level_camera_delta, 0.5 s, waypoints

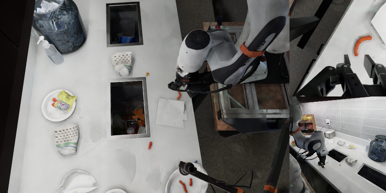R 160 856 377, 1 100 0, -82 1 -57, 31. Camera 904, 0 93 36, 100 0 0

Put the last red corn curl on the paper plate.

R497528495500500502499
